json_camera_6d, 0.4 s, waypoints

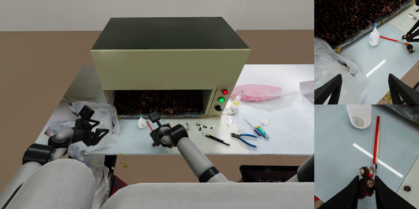R -5 151 775, -34 19 92, 83 -40 39, 21. L -236 98 663, 54 -11 84, 77 47 -43, 63. Base. Camera 717, -1 -69 -72
{"right": {"position": [-0.005, 0.151, 0.775], "rotation": [-0.445, -0.895, 0.020, 0.827, -0.403, 0.393], "gripper": 0.021}, "left": {"position": [-0.236, 0.098, 0.663], "rotation": [0.345, -0.878, -0.331, 0.771, 0.466, -0.434], "gripper": 0.063}, "base": [0.000, 0.000, 0.000]}

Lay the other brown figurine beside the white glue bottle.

{"right": {"position": [-0.055, 0.163, 0.764], "rotation": [-0.527, -0.850, -0.016, 0.751, -0.474, 0.461], "gripper": 0.015}, "left": {"position": [-0.236, 0.097, 0.663], "rotation": [0.345, -0.878, -0.332, 0.771, 0.467, -0.433], "gripper": 0.064}, "base": [0.000, 0.000, 0.000]}
